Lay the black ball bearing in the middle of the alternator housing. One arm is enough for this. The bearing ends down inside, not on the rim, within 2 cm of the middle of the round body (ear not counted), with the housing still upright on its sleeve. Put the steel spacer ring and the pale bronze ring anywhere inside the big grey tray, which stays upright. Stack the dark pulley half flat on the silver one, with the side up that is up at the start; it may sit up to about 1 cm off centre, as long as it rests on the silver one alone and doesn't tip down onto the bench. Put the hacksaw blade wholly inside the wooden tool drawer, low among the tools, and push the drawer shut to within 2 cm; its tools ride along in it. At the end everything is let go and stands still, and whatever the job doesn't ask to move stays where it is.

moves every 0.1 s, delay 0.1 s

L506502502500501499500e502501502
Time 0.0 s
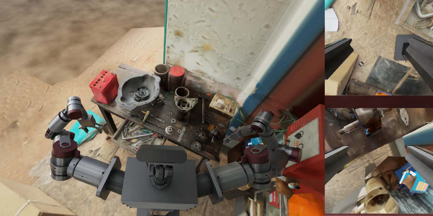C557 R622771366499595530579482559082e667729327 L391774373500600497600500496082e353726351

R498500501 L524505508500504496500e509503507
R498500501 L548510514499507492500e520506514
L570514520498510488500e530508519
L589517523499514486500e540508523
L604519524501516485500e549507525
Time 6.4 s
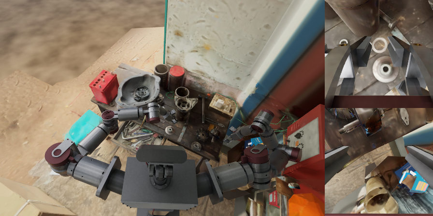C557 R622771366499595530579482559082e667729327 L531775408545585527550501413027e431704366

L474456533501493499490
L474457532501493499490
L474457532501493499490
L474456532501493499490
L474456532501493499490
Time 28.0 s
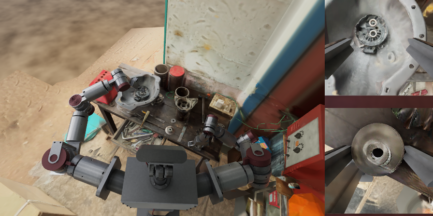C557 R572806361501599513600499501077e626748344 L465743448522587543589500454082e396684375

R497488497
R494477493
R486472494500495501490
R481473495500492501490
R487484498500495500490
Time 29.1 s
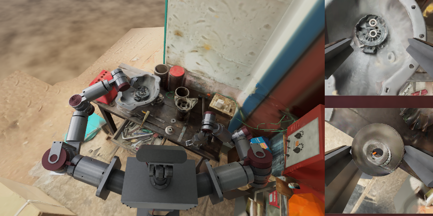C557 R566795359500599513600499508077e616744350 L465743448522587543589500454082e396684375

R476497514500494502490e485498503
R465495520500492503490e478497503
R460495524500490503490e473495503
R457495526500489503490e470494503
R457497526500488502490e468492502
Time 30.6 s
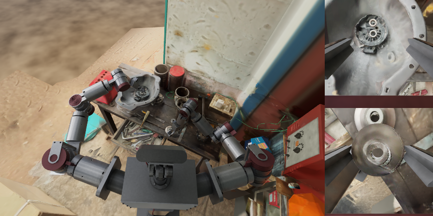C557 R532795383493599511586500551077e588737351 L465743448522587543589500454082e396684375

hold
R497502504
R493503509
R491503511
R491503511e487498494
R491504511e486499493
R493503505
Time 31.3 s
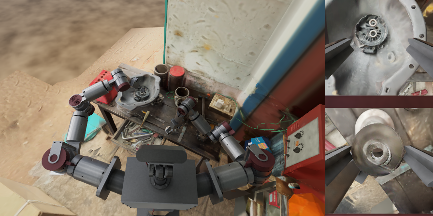C557 R529796389493599512586500551077e585735351 L465743448522587543589500454082e396684375

R494504506
R493505509
R492506510
R491506510e487497494
R491506510e486497493
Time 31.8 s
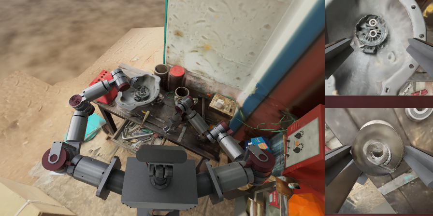C557 R525799394493599512586500551077e581733350 L465743448522587543589500454082e396684375

R492505505
R497505502
R499505501
R500504500
R500502500
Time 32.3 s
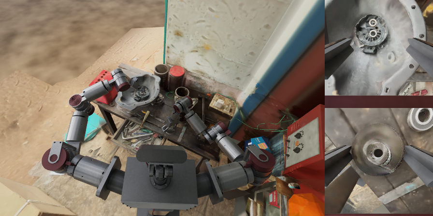C557 R523801396493599512586500551077e577732349 L465743448522587543589500454082e396684375

R500501500501500500514
R500501500501500500507e497503496
R500501500500500500506e496501496
hold
hold
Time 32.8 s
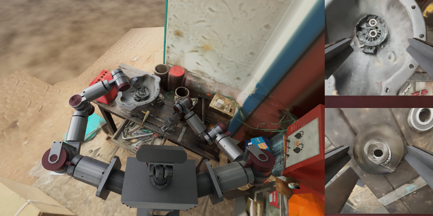C557 R523802396493599512586500551082e577733348 L465743448522587543589500454082e396684375

hold
hold
R500486500500500500475
R500473501500500500475
R499476504504506500482
R499486505508513501500
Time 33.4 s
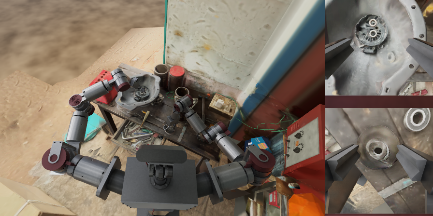C557 R523794397493599515588499547057e576732348 L465743448522587543589500454082e396684375

R498492505509514501500
R498494506508514501500
R498493507508514501500
R498492507509514501500e491506487
R498492507509514501500e489506486
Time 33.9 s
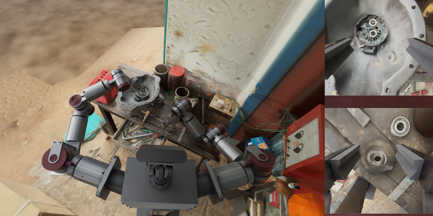C557 R523790400499595532598494521057e573734344 L465743448522587543589500454082e396684375

R497493505508514502500
R497493506508514502500
R498492507508514501500
R498493506508512500500
R498493505507510501500
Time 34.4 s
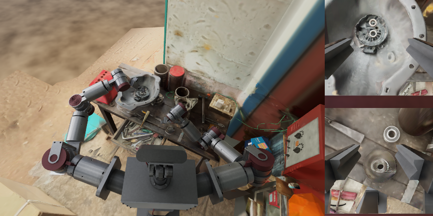C557 R522787403506590543600496496057e568735340 L465743448522587543589500454082e396684375

R498496503503505501500
R499498501
hold
hold
hold
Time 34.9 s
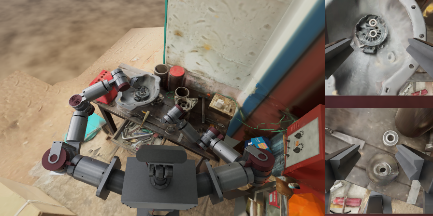C557 R521786404508588547599496489057e566735339 L465743448522587543589500454082e396684375

R508505511503506500500e502503499
R524514529509516501500e506508499
R528516532510517501500e508509500
R517510517504508500500e505505500
R505502504
hold
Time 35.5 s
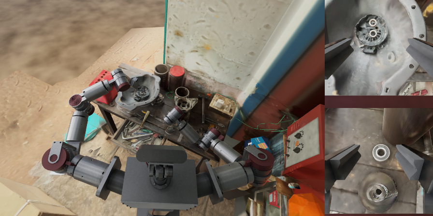C557 R529790413516583553596500471057e568737338 L465743448522587543589500454082e396684375

hold
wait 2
R502510503e503504499
R507529509e509511497
R510533509e510513497
R507519504e506508498
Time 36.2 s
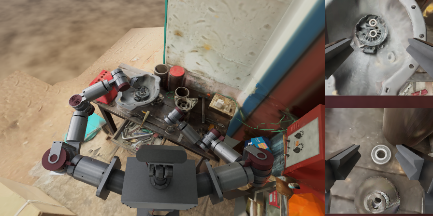C557 R531798416516583553596500471057e569739338 L465743448522587543589500454082e396684375

R502505501
hold
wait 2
R499501500
R499503499501499499500
R499504500
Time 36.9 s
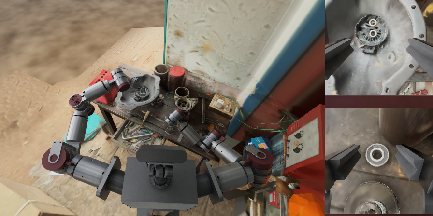C557 R532800416517583553596499471057e571740337 L465743448522587543589500454082e396684375

R500505500
R500504501
R500502501
R500501500500500500460
R500500500500500500460
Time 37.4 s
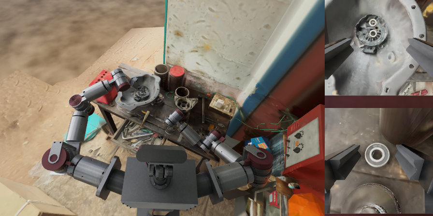C557 R532801417517583554596499472046e571741337 L465743448522587543589500454082e396684375

R500500500500500500460
R500500500500500500461
R500500500500500500461
R500500500500500500461
R497488497
R494476493
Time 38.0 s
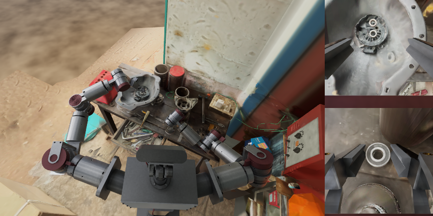C557 R532800416517583553596499471040e571741337 L465743448522587543589500454082e396684375

R494462492503497501490
R497453493505494502490
R503451494505494501490
R507452494504495501490
R507452494504496501490
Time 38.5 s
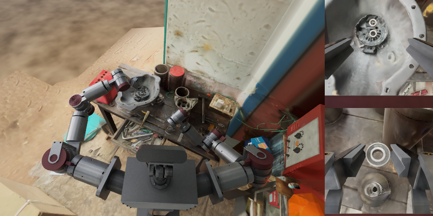C557 R531777412511579560598502481040e571739339 L465743448522587543589500454082e396684375

R507451495505496501490
R506450495505495501490
R507450496505495501490
R506456496504496501490
R505462497503497501490e493488503
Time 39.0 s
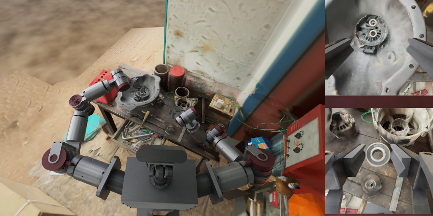C557 R534753409505574567599503489040e572734344 L465743448522587543589500454082e396684375

R502479499e494495498
R500494499
hold
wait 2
R506501512499500500490e502501500
R523505539496500498490e506501502
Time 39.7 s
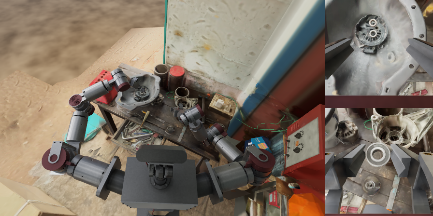C557 R535747410503574568600504492040e572732345 L465743448522587543589500454082e396684375

R541513558494501497490e508501503
R540516548495501497490e508502503
R521510520497501499490e505502501
R505503504
hold
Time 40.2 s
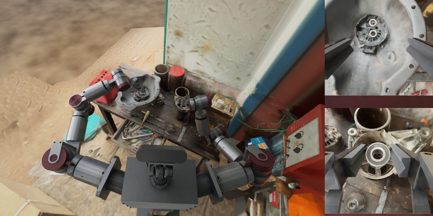C557 R550752427507578562600499490040e574732346 L465743448522587543589500454082e396684375

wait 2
R500505502498500500490
R499511505496500500490
R499513507496500500490
R499508505497500500490
R499508504
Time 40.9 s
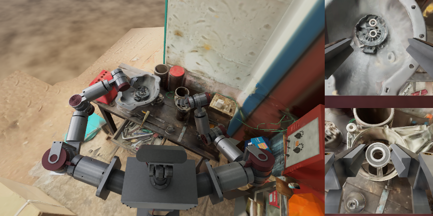C557 R549756429506581558600499491040e574731346 L465743448522587543589500454082e396684375

R500511505498501500490
R500514505
R500512505498500500490
R500510504
R500509503
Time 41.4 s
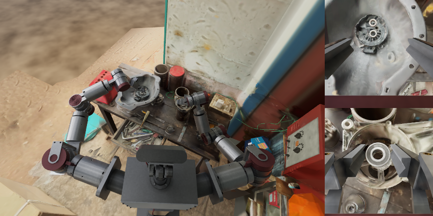C557 R549762431506583556600499490040e574731347 L465743448522587543589500454082e396684375

R500506502
R500504501
R500502500500500500514
R500501500500500500509
R500500500500500501507
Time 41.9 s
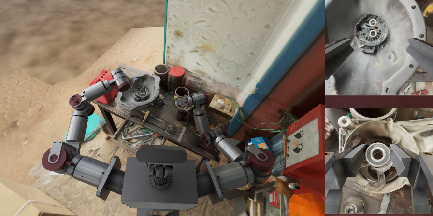C557 R549764432506583556600499490048e575732347 L465743448522587543589500454082e396684375

hold
hold
hold
R500487496503500499500
R499474492506500499500
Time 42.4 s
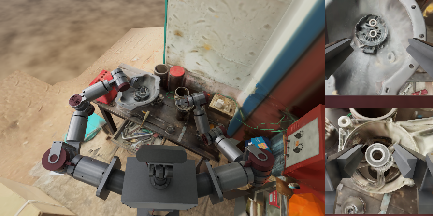C557 R549763432506582556600499490048e575732346 L465743448522587543589500454082e396684375

R496465483509503502490
R493460476510506505490e493502495
R491465474509507506493e492499495
R491470476508507505500
R494484486504503503500
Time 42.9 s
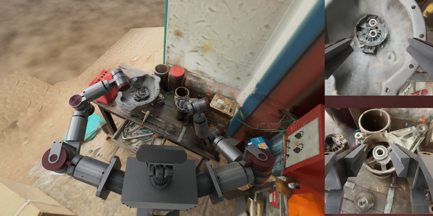C557 R546745421508573568598508480039e572733344 L465743448522587543589500454082e396684375

R496495496
hold
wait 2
R501513494499502500500e500506495
R502544478495506499500e500521482
R502579456490510497500e500536464
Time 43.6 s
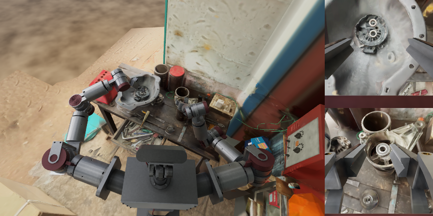C557 R545750417510573567597509476039e570737338 L465743448522587543589500454082e396684375

R503597436488512497500e501544450
R504594425488512497500e503542444
R505576429490509497500e504532448
R503547450494505498500e503519464
R501521477497502499500e502508484
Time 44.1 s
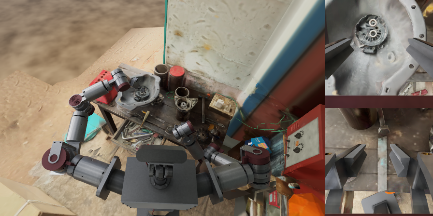C557 R546790385524583550590500457039e570752320 L465743448522587543589500454082e396684375

R500505494
hold
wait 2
R501510505e505504498
R504529512500499500500e513510496
R506535512e516512495
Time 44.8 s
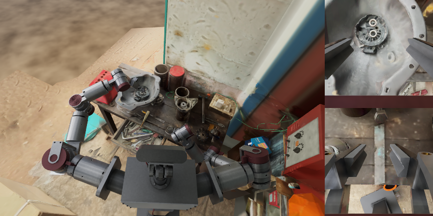C557 R546795387524583551591500457039e571754316 L465743448522587543589500454082e396684375

R505521505e510507497
R502506500
hold
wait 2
R500501500500500500494
R501502501500500500493
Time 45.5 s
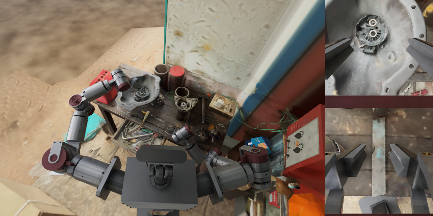C557 R547800388524583550590499457037e575756315 L465743448522587543589500454082e396684375

R501502501501500500495e509502511
R501502500e511501514
R503501502
R501501502
hold
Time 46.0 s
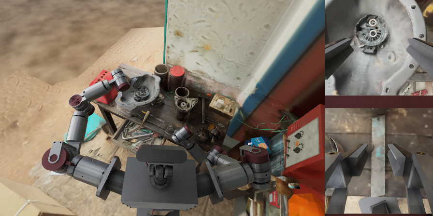C557 R548802388524583551591500458032e577757319 L465743448522587543589500454082e396684375

R500501500e506499512
Re508499515
R501500503
R500500500
R500500500
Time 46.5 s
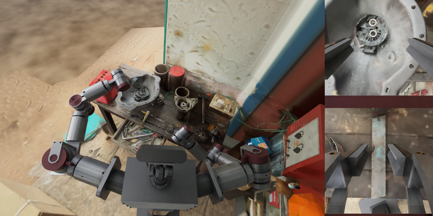C557 R548802388524583551591500458032e579756321 L465743448522587543589500454082e396684375

hold
hold
hold
hold
hold
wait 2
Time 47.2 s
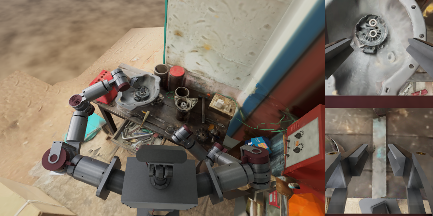C557 R547802388524583551591500458032e579756322 L465743448522587543589500454082e396684375

hold
R500500500500500500506
R500501500500500500506
R500501500500500500492
R500500500500500500492e502499505
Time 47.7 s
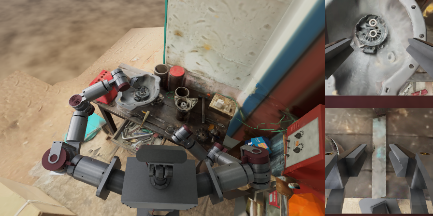C557 R547802388524583551591500458035e579756322 L465743448522587543589500454082e396684375

R500500500500500500492e502499505
R501500501500500500492
R500500500500500500495
R500500499500500500492
R499500500500500500492
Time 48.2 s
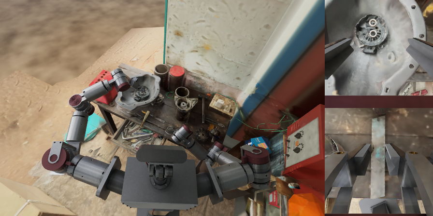C557 R547802388524583551591500458024e580756323 L465743448522587543589500454082e396684375

R500500500500500500495
R500500500500500500495
R500489500500500500506
R500478500
R499467501501496500500
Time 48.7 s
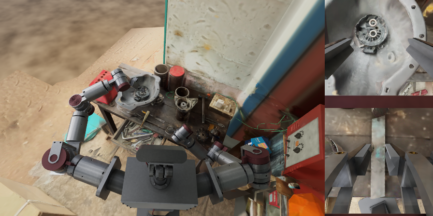C557 R548798388525583551590499457023e580755325 L465743448522587543589500454082e396684375

R499462501501491500500
R500467501500490501500e506492519
R500474502500491501500e507493517
R501485502501495500500
R500495502
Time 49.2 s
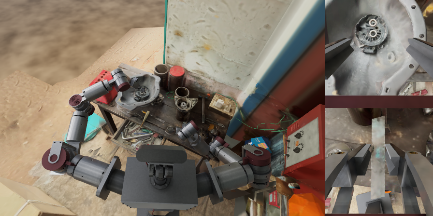C557 R547784388516583554596500471023e580752331 L465743448522587543589500454082e396684375

hold
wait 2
R497501500499498500500e500500500
R489502502498493499500e498499501
R477504503498487497500e496497501
R464506503497481497500e493495501
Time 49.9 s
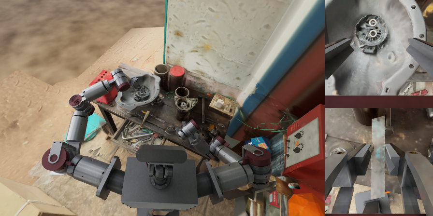C557 R544785389513583554598497481023e579751332 L465743448522587543589500454082e396684375

R453507501496475497500e491494501
R445508499495471497500e490493501
R438509495495468497500e488491501
R433508490496467499500e487491501
R430507485497466501500e488491500
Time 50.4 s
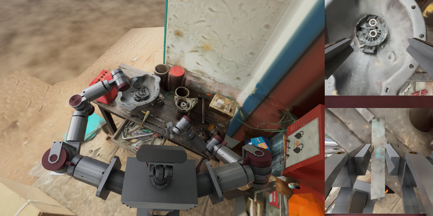C557 R515790389490587547593491536023e574747333 L465743448522587543589500454082e396684375

R430505481497466502500e488491500
R432503478498468504500e487490500
R435499477499471505500e488490500
R441497476500474506500e488491499
R447494477501477507500e490492499
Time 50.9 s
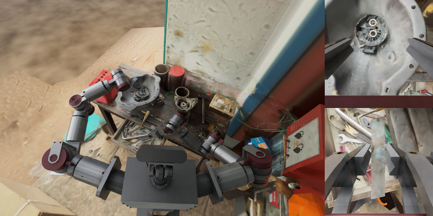C557 R483791381464587533562496579023e569743333 L465743448522587543589500454082e396684375

R455494480501481506500e491493499
R464494484501485505500e492493499
R474494488500490505500e494495499
R485496492500495503506e497498500
R494498497e499499500
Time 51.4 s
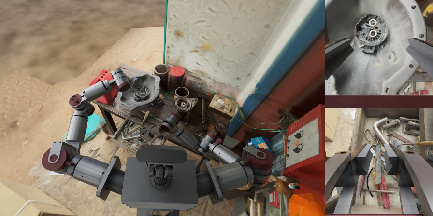C557 R464789373448583522537499593019e565740333 L465743448522587543589500454082e396684375

R499499500500499500506
R500500500500500500506
hold
R500500500500500500506
hold
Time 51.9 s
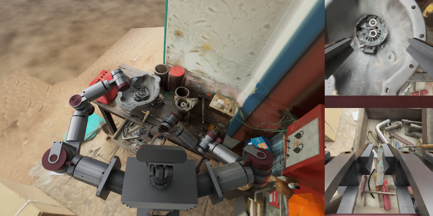C557 R463788373447582521536500593013e565740333 L465743448522587543589500454082e396684375

R500500500500500500506
hold
R500500500500500500506
hold
R500500500500500500506
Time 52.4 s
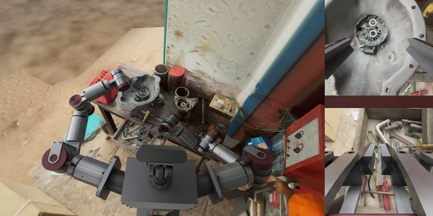C557 R463788373447582521536500593008e565740333 L465743448522587543589500454082e396684375

hold
R500500500500500500506
hold
R500500500500500500506
hold
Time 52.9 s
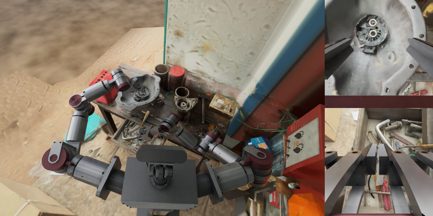C557 R463788373447582521536500593003e565740333 L465743448522587543589500454082e396684375

R500500500500500500506
hold
R500500500500500500506
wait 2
R501506501500500500538
R501512501500500500538
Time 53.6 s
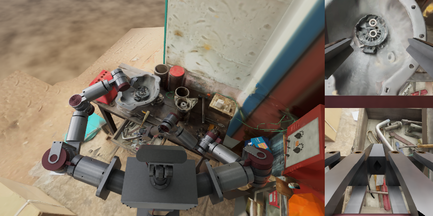C557 R463788373447582521536500593009e565740332 L465743448522587543589500454082e396684375

R502515500500500500529
R502515500500500500510
R502511500
R502511500
R502514500
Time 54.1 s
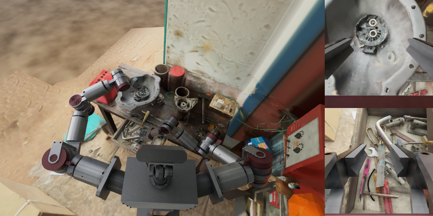C557 R463794372447582521536500593038e566742331 L465743448522587543589500454082e396684375

R502515501500501500500
R502514501
R502513500e506503503
R502512500e506502504
R502511501
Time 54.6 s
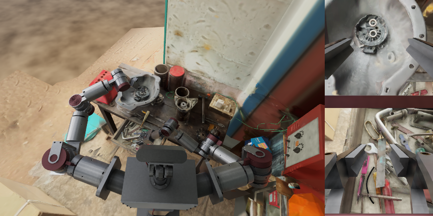C557 R464801372447582521537500593038e568745330 L465743448522587543589500454082e396684375

R502509501
R501507500
R501506500
R501507500
R501507500500501500500
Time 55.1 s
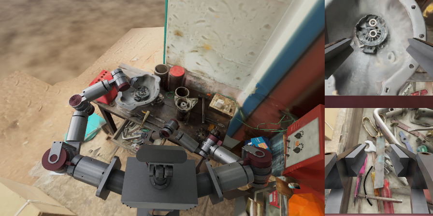C557 R464805373447582522537499593038e570746330 L465743448522587543589500454082e396684375

R501506500
R501505500
R501505500
R501505500e503499504
R501504500e503499505
